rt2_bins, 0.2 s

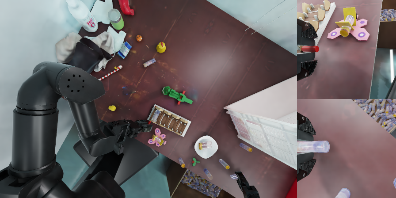R 498 -505 33, 19 -9 -98, 42 91 0, 22. L 281 80 34, 45 -43 -78, -34 73 -60, 13. Camera 406 224 778, -4 -4 -100, 77 -63 0

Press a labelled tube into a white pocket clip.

0 124 145 156 128 132 140 222 128 128 128 128 128 128 255
